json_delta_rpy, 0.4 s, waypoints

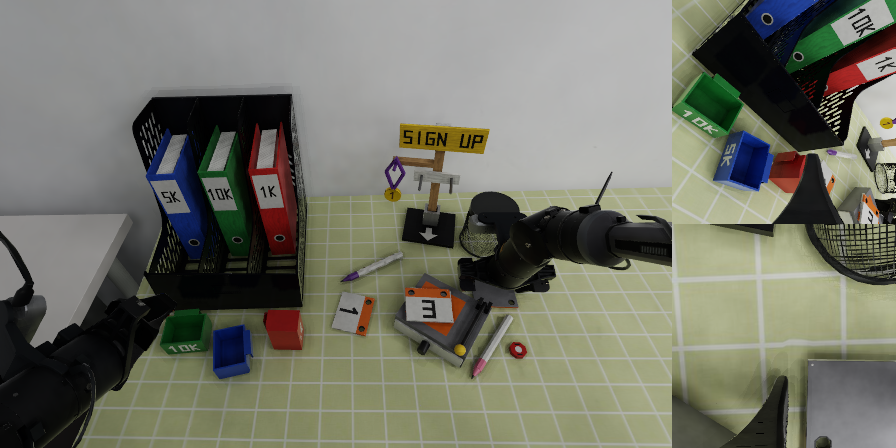R 391 -223 12, 28 -2 -96, -5 -100 1, 86. L 228 251 209, 82 -18 -55, 33 -63 71, 46. Camera 23 24 591, 67 4 -74, 0 -100 -5

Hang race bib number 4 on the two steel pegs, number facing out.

{"right": {"position": {"x": 0.2, "y": -2.4, "z": -2.0}, "rotation": {"roll": 0.2, "pitch": -0.2, "yaw": -0.6}}}
